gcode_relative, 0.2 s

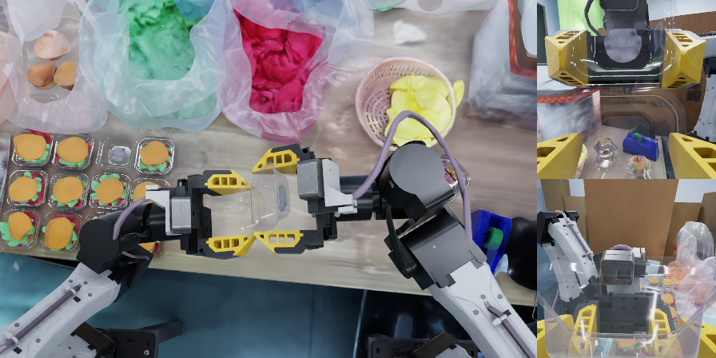R 223 4 387, -7 100 -3, 100 7 5, 74. L 221 27 328, 9 -96 27, -100 -10 -1, 62. Camera 107 -8 953, 25 1 -97, 3 -100 0

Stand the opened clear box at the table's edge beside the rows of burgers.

T1 G91 G1 X0.2 Y0.6 Z-0.9 A-0.3 B0.1 C0.1 S73.1
T2 G91 G1 X-0.2 Y0.6 Z0.4 A0.0 B0.3 C0.0 S58.2
